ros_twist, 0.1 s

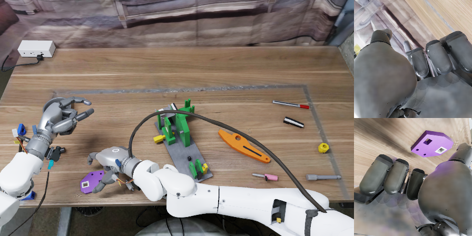R 389 273 48, -16 48 -86, -96 -29 2, 85, tips -55 -113 235, -55 -217 235, -14 -141 137, 7 -140 130, 21 -146 122. L 550 282 198, 34 -91 -24, 87 40 -30, 30, tips -60 150 219, -60 189 219, -25 149 131, -6 151 126, 10 156 118. Camera 37 28 877, 57 -1 -82, -3 -100 0

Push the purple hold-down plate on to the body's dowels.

right_twist: {linear: {x: -0.002, y: 0.004, z: -0.002}, angular: {x: 0.00, y: 0.00, z: 0.00}}
right_gripper: {position: 0.087}
right_thumb: {thumb_x: 0.000, thumb_y: 0.000, thumb_z: 0.000}
right_index: {index_x: 0.000, index_y: 0.000, index_z: 0.000}
right_middle: {middle_x: 0.000, middle_y: 0.000, middle_z: 0.000}
right_ring: {ring_x: 0.000, ring_y: 0.000, ring_z: 0.000}
right_little: {little_x: 0.000, little_y: 0.000, little_z: 0.000}
left_twist: {linear: {x: -0.003, y: 0.005, z: 0.001}, angular: {x: 0.00, y: 0.00, z: 0.00}}
left_gripper: {position: 0.033}
left_thumb: {thumb_x: 0.000, thumb_y: 0.000, thumb_z: 0.000}
left_index: {index_x: 0.000, index_y: 0.000, index_z: 0.000}
left_middle: {middle_x: 0.000, middle_y: 0.000, middle_z: 0.000}
left_ring: {ring_x: 0.000, ring_y: 0.000, ring_z: 0.000}
left_little: {little_x: 0.000, little_y: 0.000, little_z: 0.000}
